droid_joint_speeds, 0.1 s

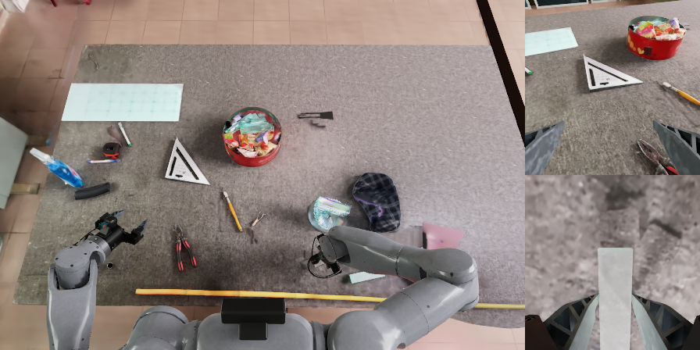R joints -14 -28 -36 -112 -2 29 42, 249 -239 14, 0 0 -100, 92 39 0, 29. L joints 139 -44 -133 -111 -38 29 -38, 346 404 203, 74 -30 -61, -36 -93 2, 83. Camera 62 -18 1253, 38 1 -92, 1 -100 -1

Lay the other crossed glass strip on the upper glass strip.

[0.26, 0.20, -0.01, -0.29, -0.06, 0.04, 0.26, 1.00, 0.00, 0.00, 0.00, 0.00, 0.00, 0.00, 0.00, 0.00]
